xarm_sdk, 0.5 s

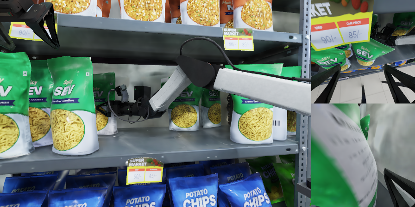R 538 184 119, 43 90 4, 90 -43 -1, 98. L 199 277 277, 83 -15 -54, -18 -98 0, 97. Camera -150 64 156, 99 -16 -3, -16 -99 0
right.set_servo_cartesian([538.1, 183.8, 119.2, -10.8, -87.4, -104.9])
right.set_gripper_position(848)
left.set_servo_cartesian([198.5, 277.2, 276.7, 179.9, -57.2, -10.2])
left.set_gripper_position(842)

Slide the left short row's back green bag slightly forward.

right.set_servo_cartesian([538.9, 182.9, 108.3, -30.2, -88.8, -86.1])
right.set_gripper_position(850)
left.set_servo_cartesian([198.3, 277.1, 276.8, 179.9, -57.3, -10.2])
left.set_gripper_position(850)
